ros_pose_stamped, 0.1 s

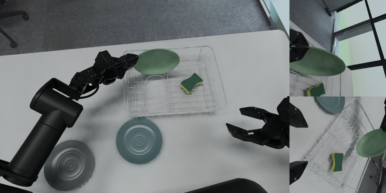R 312 -286 191, 58 41 -71, 57 -82 -1, 71. L 592 17 195, 53 -78 -33, -85 -46 -27, 3. Camera 153 44 819, 41 -6 -91, -15 -99 0
right_pose: {position: {x: 0.3123, y: -0.2856, z: 0.1907}, orientation: {x: -0.881, y: -0.277, z: -0.365, w: 0.118}}
right_gripper: {position: 0.0715}
left_pose: {position: {x: 0.5924, y: 0.0168, z: 0.1954}, orientation: {x: 0.655, y: -0.484, z: 0.547, w: 0.194}}
left_gripper: {position: 0.0030}

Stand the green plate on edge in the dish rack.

right_pose: {position: {x: 0.3123, y: -0.2856, z: 0.1907}, orientation: {x: -0.881, y: -0.277, z: -0.366, w: 0.118}}
right_gripper: {position: 0.0722}
left_pose: {position: {x: 0.5903, y: 0.0167, z: 0.1878}, orientation: {x: 0.656, y: -0.482, z: 0.547, w: 0.195}}
left_gripper: {position: 0.0000}
